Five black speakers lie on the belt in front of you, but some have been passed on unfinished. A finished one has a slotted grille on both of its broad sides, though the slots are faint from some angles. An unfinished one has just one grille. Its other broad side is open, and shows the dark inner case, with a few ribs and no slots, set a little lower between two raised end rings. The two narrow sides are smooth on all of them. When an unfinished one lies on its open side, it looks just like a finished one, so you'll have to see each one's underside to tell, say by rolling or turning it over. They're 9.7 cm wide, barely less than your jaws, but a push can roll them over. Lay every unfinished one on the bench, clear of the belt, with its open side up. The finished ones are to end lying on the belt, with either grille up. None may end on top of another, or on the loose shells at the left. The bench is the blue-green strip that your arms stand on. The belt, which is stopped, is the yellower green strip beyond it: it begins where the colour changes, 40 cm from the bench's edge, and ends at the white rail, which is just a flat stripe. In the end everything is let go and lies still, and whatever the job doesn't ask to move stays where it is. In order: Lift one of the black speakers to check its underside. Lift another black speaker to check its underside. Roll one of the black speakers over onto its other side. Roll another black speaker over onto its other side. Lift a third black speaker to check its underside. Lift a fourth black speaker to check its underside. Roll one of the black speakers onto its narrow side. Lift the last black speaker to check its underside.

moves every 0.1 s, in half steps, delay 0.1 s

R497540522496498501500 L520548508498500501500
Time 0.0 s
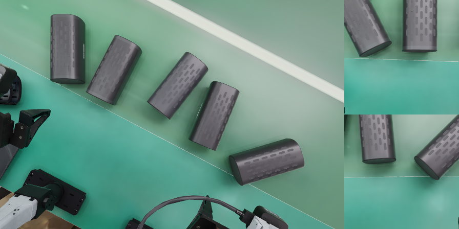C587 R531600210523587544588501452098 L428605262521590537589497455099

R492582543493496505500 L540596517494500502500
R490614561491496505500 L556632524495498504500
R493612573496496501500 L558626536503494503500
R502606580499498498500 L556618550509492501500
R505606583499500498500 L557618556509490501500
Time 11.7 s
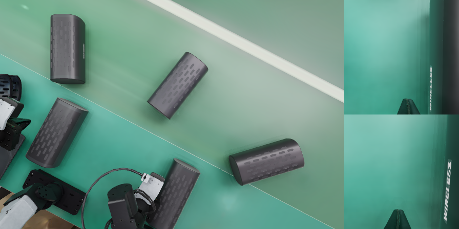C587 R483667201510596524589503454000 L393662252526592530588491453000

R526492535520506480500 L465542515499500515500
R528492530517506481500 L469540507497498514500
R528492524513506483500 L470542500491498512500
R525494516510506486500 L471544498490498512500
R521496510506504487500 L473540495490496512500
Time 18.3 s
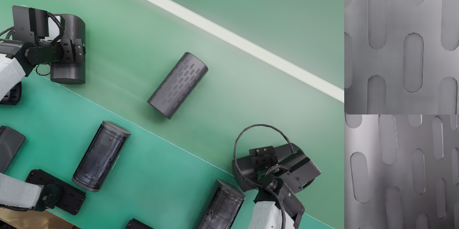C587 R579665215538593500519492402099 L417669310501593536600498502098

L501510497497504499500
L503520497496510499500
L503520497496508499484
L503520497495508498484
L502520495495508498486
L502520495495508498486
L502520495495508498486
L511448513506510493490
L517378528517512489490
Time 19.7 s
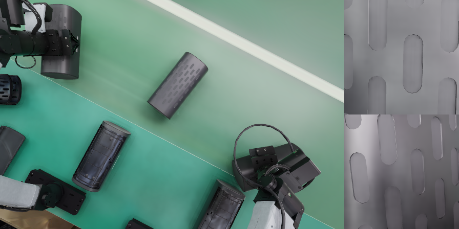C587 R579665215538593500519492402099 L416658311525590535597474497097

L521350458515530407490
L524360449512528404490
L523370440507526402490
L520386437500522402490
L515402437495520400490
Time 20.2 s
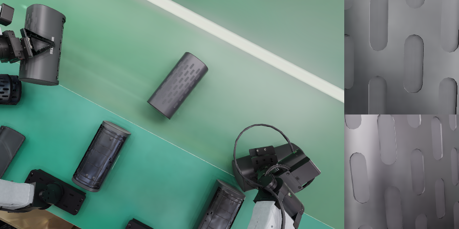C587 R579665215538593500519492402099 L408647303565570530574433494097

L502436454490514410490
L488458466489508419490
L503452478494504438490
L521434482502502452490
L538416486505500462490
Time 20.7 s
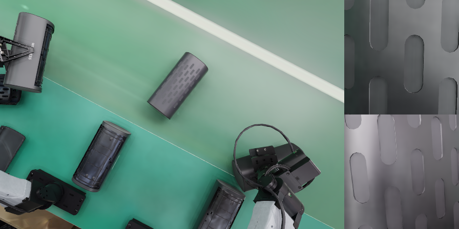C587 R579665215538593500519492402099 L400652299583551523552415498097

L542412491506498464490
L538416494505496466490
L538422494504496469490
L535426496502496471490
L530432495502496476490
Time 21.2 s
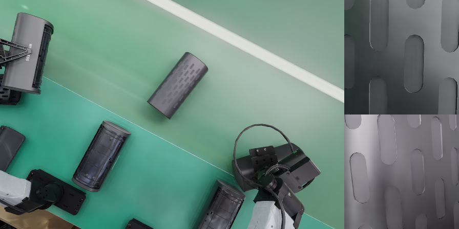C587 R579665215538593500519492402099 L402648299586545523547412496097

L525438497503496478490
L516448498503496484490
L510462498504496488490
L504478501504498492490
L503492501
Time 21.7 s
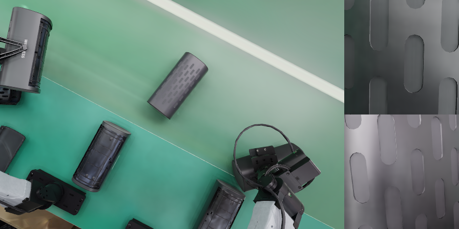C587 R579665215538593500519492402099 L405640298590537525539408495097

L501506502
L498510501
L498510501
L496510501
L498510501
L498510501
L498510501
L498510501
L498510501
R485480495 L494518519497486514490
R469458490 L490526536496472529490
R448438487503498501500 L491526533493462539490
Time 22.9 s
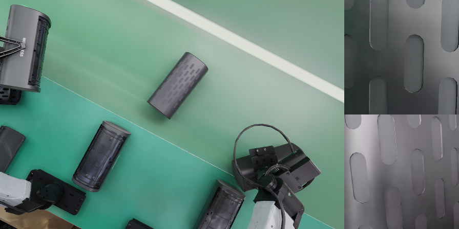C587 R579665215538592500519492402099 L405643299588539527540408499097

R429416481 L491512533494458547490
R397402476508494504500 L488500538495444557490
R376400469508492505500 L482500545494428566490
R379442461505494509500 L483504540492420571490
R400482464503496509500 L478502540493414573490
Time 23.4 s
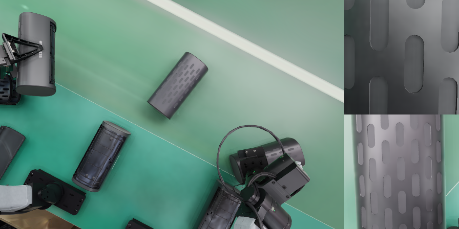C587 R563651217539591510526500403099 L411646296564567537563426523097

R437506468499500509500 L472500540497410573490
R466504472496502508500 L464498535500408575490
R489482483 L462496529500406577490
R495476485 L460490523503406578490
R495476485 L461486514505410577490
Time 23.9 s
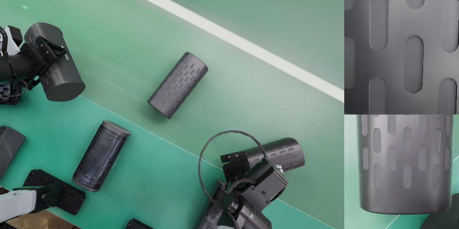C587 R556655215534593510528500404099 L420651293520591537574461555097

R495476485 L462482512505412579490
R495476485 L462484525509420578490
R495480485 L466500529511428577490
R497490486 L467524531514442567490
R497498491 L466536534518456560490
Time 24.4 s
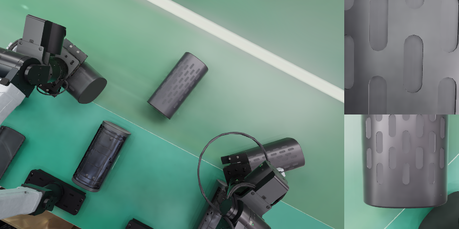C587 R555652214536593511527501404099 L428654290481594527562491578097

R501500496 L459542540522468547490
L455542546527478539490
R504498501 L459558528517486528490
R505498502 L465580504504490522490
R505498502 L465566504504490522514
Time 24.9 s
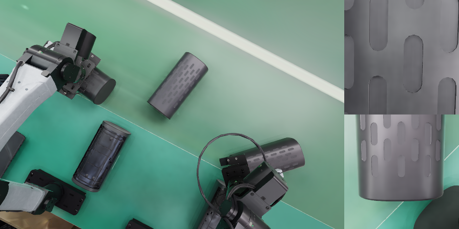C587 R554652213534593510527500404099 L429666288474594520558499581097

R505498502 L466544510506490523500
R503498503 L462520518513490525500
R503498501 L463518520513490525500
L460518519513488525500
L481502507513488525500
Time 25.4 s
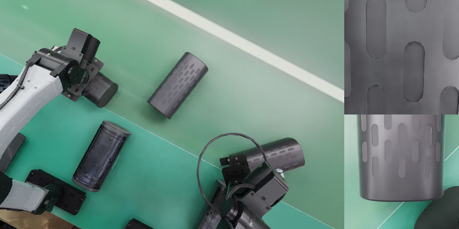C587 R555652213535593510527500404099 L429669287474595518558501581098

L503484490511490526500
L515448484511492524500
L527416481509496520500
L519390506509496518481
L503376531510496516481
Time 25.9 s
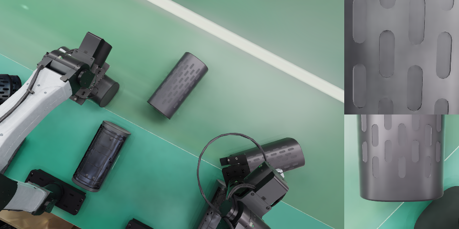C587 R555652213535593510527500404099 L437663285471594519557501582096

L489400568509494518460
L481432594506496523460
L475478594503496526460
L464506583501496527490
L460526553500498523490
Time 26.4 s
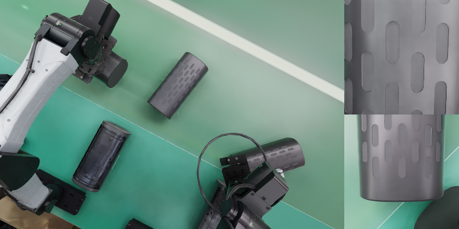C587 R555652213535593510527500404099 L444656301474595520555497584096

L466536536503500520490
L475548524505502513490
L484562527508502510490
L482546528510502511490
L474532529511502513490
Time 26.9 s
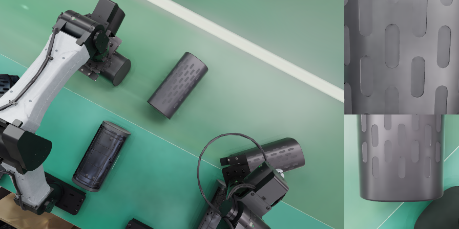C587 R555652213535593510527500404099 L445665301475596515554501584096

L474528529510502516490
L474528529510502516490
L474528529510502516490
L474528529510502516490
L474528529509502514490
L474528529509502514490
L474528529510502516490
L474528529510502516490
L474528529509502514490
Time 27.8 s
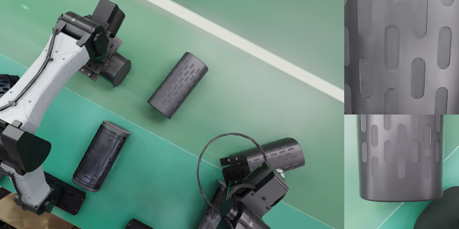C587 R555652213535593510527500404099 L445665301476596515554501584096

L474528529509502514490
L474528529510502516490
L500500500500500500490
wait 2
L497500503
L496468512511500502490
L493436522518500502490
L480424503520500501490
L467410485520500501490
L451414458520500501490
L434420441517500505490
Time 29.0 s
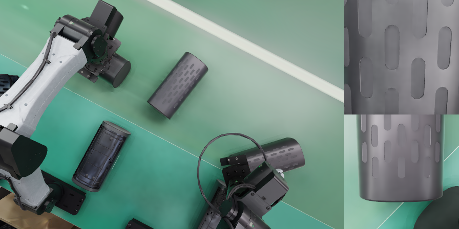C587 R555652213535593510527500404099 L444664297478597515555499584096

L428434450520498508490
L431446470524498508490
L451468494524500508490
L463484505520502508490
L470496505510500509490
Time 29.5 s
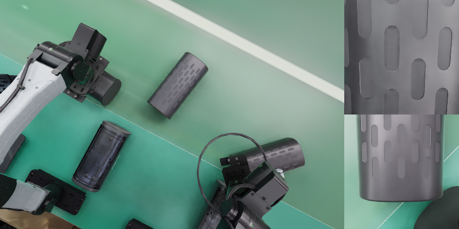C587 R555652213535593510527500404099 L437664285480597515554498584096

L472506500503500509490
L471502502502500512514
L469498503503500514500
L469498503503500514500
L472494504503500514500
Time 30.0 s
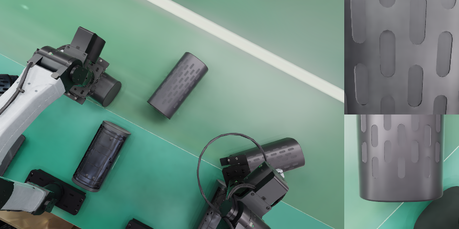C587 R555652213535593510527500404099 L436666284481597514554498584098

L475492507505500513500
L475492507504500511500
L487478500505500513500
L501464491505500513500
L513440484507500514500
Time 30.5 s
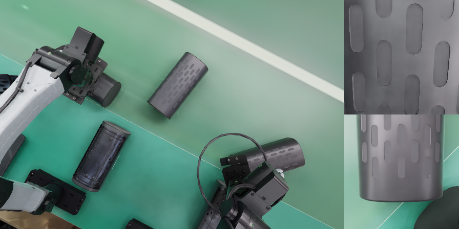C587 R555652213535593510527500404099 L435666284479597515554499584098

L522418479508500516500
L525396476513498517500
L521384475515496518500
L505404479513494517500
L494428483511492513500
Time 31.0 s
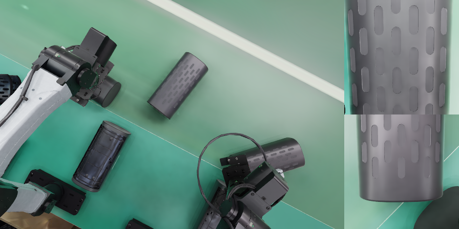C587 R555652213535593510527500404099 L442654282474595519557499582098

L486454484506492511500
L486462486505494509500
L490462491507496508500
L492462495508496505500
L496466495508498504500
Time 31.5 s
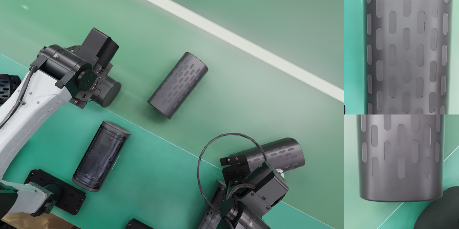C587 R555652213535593510527500404099 L440652281470594518555502583098

L499474498507498502500
L500486500
hold
L500504500
L500506500
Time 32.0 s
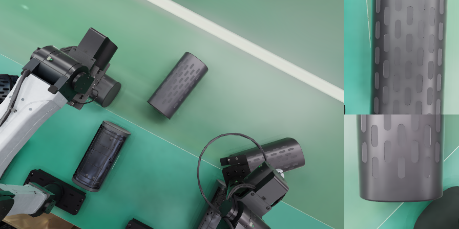C587 R555652213535593510527500404099 L440648280469593521554499584098

L503506501
L501506502
L503506501
L502506499
L503506501
L501506502
L503506501
R537520508 L509504535500502500462
R571542514499502498500 L515502569500504500462
R590554520 L521504597498506501460
R585554524 L512516598493508505460
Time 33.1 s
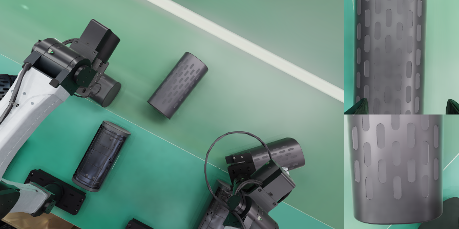C587 R563658214534594506523498403099 L445646290472592526555493583051

R575540530505494496500 L499538579488506507460
R572534533505492496500 L492552560486506507469
R567542527503494497500 L490578536486506507484
R562552518 L491596522488506507500
R551552507 L494610517491504503500
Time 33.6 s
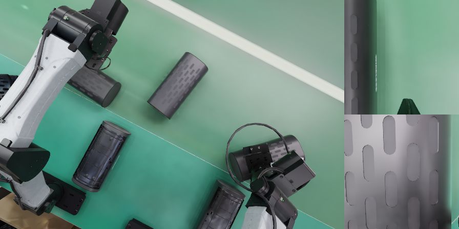C587 R575663221535593512526503404099 L447653302471593524556497582000

R545550494 L497624522494504502500
R539540479491504499500 L497600520
R536534470489506498500 L497570520
R533534469489506498483 L496538518
R533534469490506495483 L493528515
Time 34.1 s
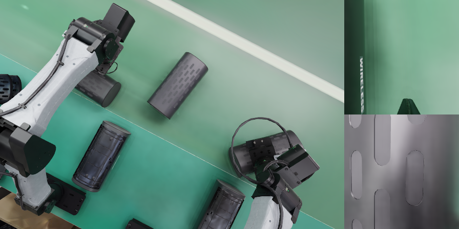C587 R577666225533593515529505404099 L447665303470593523557498582000

R533532469490506495484 L491528510
R531532469490506495490 L490528508
R531532469490506495490 L489528504
R543462482500504487490 L491524499
R554392495510500479490 L497516497
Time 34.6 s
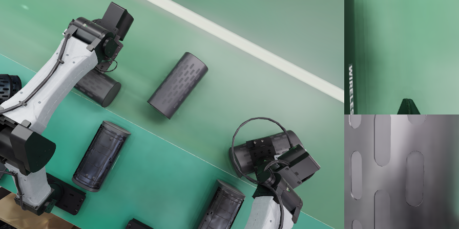C587 R578666225532593515529505404099 L446668304470593523558499582000

R549368501527490486490 L502504499
R537352519547478494490
R513354523567464503490
R490350521579456512490
R478348515589450516490
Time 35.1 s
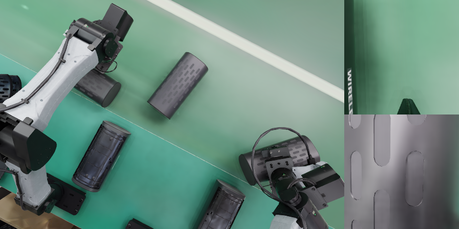C587 R584657220523592531530524408098 L446669304470593522558499581000

R471348513594448519490
R462362506594450525490
R452372503594454530490
R448390498591458535490
R447412494590460542490
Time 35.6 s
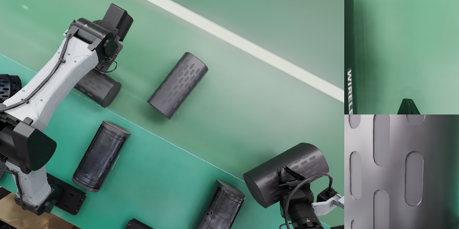C587 R582644212498573568533565431098 L446669304470593522558499581000

R472442489579468541490
R498456484571476536490
R497446499558486524490
R485430512550492514490
R468414524542498510490
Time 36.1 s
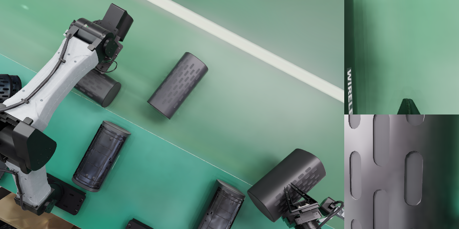C587 R585651204477556580527583450098 L446669304470593522558499581000

R474408533539500509490
R480414533537502508490
R481418530534502507490
R485424529532504507490
R486432526528506507490
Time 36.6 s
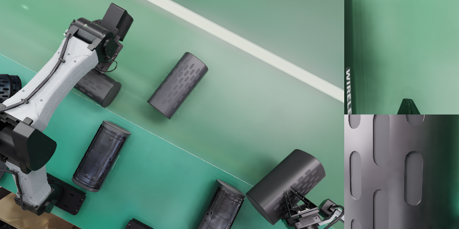C587 R583647205474550583527586457098 L446668305470593523558499581000

R491440522524506506490
R495446517520506503490
R498456511518506502490
R501470508513504502490
R504486505509504501490
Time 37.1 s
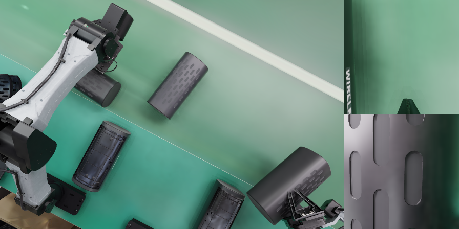C587 R582640208475542587525590464098 L446668305470593523558499581000

R503498501
R504504499
R504506499
R504508499
R504508499
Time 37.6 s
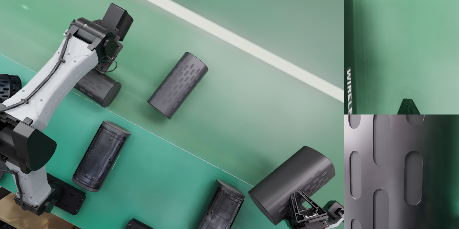C587 R582638208475540588524591466098 L446668304470593522558499581000

R504508499
R502508499
R501506497
R501506497
R499504498
hold
R499494503503504514490 L482488475
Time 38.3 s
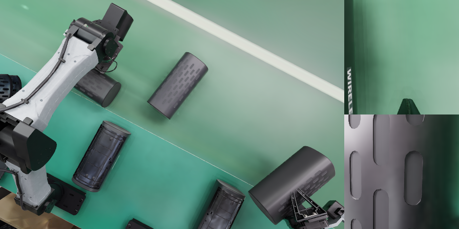C587 R582639208476540588524591466098 L446668304470593522558499581000

R498482505506508528490 L464476449
R497470510510514539490 L449460425
R498464513513516548490 L450426433512500493500
R500500500500500500490 L500500500500500500500
R500500500500500500490 L500500500500500500500
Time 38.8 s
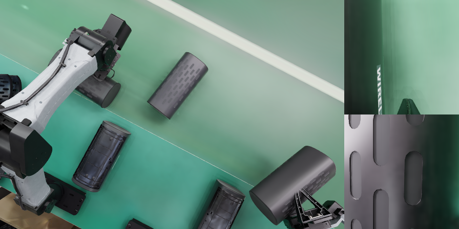C587 R581636209476533591509594468098 L440668294468593517558505581000

R501506497 L519532534
R499504498 L500540500493500505500
R499504498 L500510500
R497504499 L500496500
R499504498 L499496496
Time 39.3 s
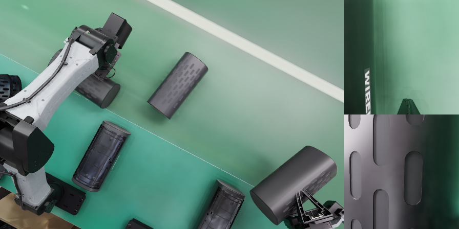C587 R581636209476533591510594468098 L443673299467593516558507581000

R499504498 L497496497
R499504498 L497496497
R497504499 L497496497
R499504498 L497496497
R499496503502502512490 L480476475502500499514
R499488504504506524490 L468454452502500499506
R499478509507510538490 L456434431504502499500
R500470513512516549490 L452424422
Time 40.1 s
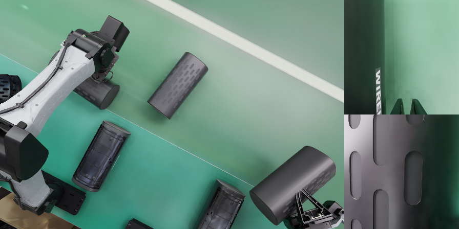C587 R581636209475533591507594468098 L440669294467593517558506581003

R504464516516520556490 L451420424505504496500
R504462516518522560490 L448422423503504497500
R502472512513516548490 L446426422501506497500
R501482508511512536490 L447424426501506497500
R500486506508508527490 L450422427502506495500
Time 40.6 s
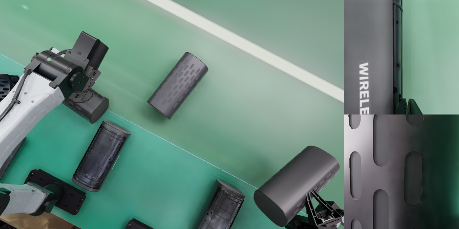C587 R581632211478523595485595473098 L431656279469593520559503581003

R499490504506506521490 L450420427504506494500
R499492504506504517490 L498442441502528495513
R499492504505504515490 L548466457501552497513
R499494503505504515490 L589488470497572499520
R499498503503502514490 L612498474497584499514
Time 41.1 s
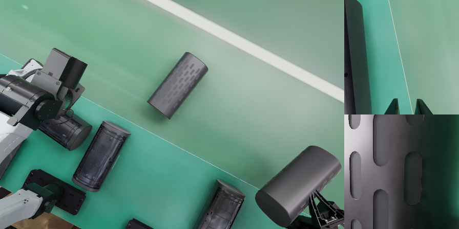C587 R582631211479520596480595476098 L432646269474593525572502569021

R498502501502502510490 L615492483502584495520
R496504499499500509490 L615488490506584493514
R496506499499500509490 L619488493505586492520
R496506499498500507490 L621488494505588492514
R496506499498500507490 L626488494507588489520
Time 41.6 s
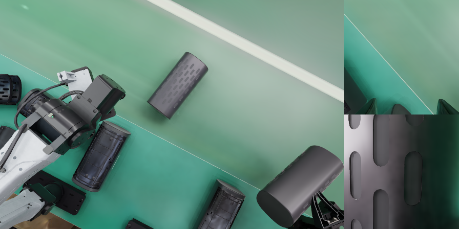C587 R582630211479518596478595477098 L452647264488594531597504524054

R496506499498500507490 L631486497507588489513
R496506499498498505490 L639486500507588489520
R497504499 L642486503506590487514
R497504499 L640488500506590487520
R496502499 L639488496506590487514
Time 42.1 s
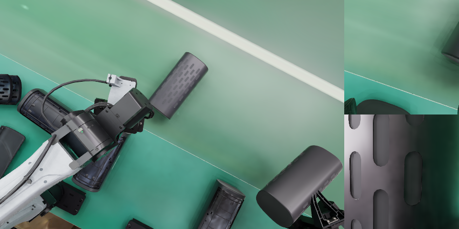C587 R582631211479518596477595477098 L473648261506595530596503473086

R496498499 L623506498506576487513
R496494499 L606524499506564487506
R496492499 L573520503506542487500
R493494498498500507490 L556504507507528485500
R490498497497500510490 L541492508507518485500
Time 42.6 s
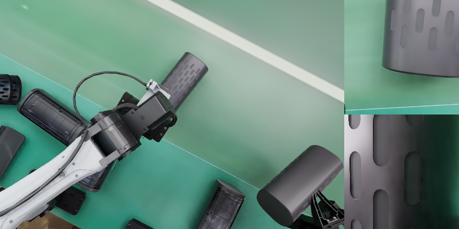C587 R583631211479518596480595478098 L486653260515596525582502443097

R489498498497500510490 L534490507506512487500
R489498498498500511490 L529492504504510488500
R489498498498500511490 L529492504504508488500
R489498498497500510490 L525492504505508490500
R489500498498500511490 L518494504504506492500
